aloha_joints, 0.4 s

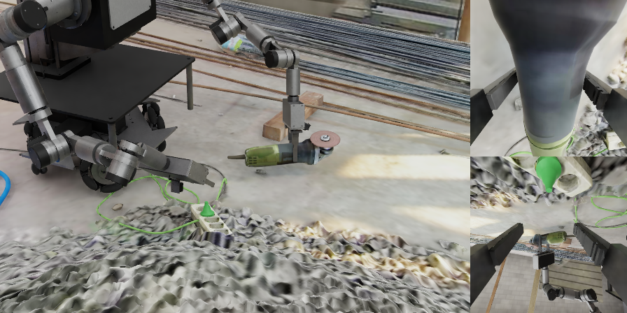R joints 118 -82 -67 -75 45 105 83, 426 -247 206, 21 71 -67, -98 15 -16, 59. L joints -125 -90 137 -56 -34 66 -65, 540 175 87, 15 -29 -94, 47 -82 33, 62. Camera 1131 -1606 1196, -35 78 -51, 91 41 0
[-2.187, -1.566, 2.387, -0.983, -0.592, 1.144, -1.127, 0.68, 2.058, -1.433, -1.167, -1.309, 0.785, 1.836, 1.442, 0.64]

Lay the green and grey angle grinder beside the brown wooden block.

[-1.918, -1.320, 2.309, -1.479, -0.436, 1.259, -1.528, 0.23, 2.058, -1.433, -1.167, -1.309, 0.785, 1.836, 1.442, 0.65]
